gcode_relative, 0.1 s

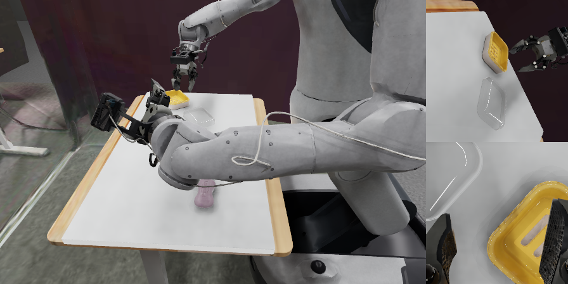R 428 -288 88, 12 58 -80, 97 -24 -3, 55. L 448 158 246, 58 -81 -8, -44 -39 81, 120. Camera 247 705 544, 5 -81 -58, -100 -6 0

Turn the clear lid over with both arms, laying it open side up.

T1 G91 G1 X-9.4 Y11.8 Z0.0 A0.8 B-0.6 C5.3 S78.9
T2 G91 G1 X0.0 Y0.0 Z0.0 A0.0 B0.0 C0.0 S120.2
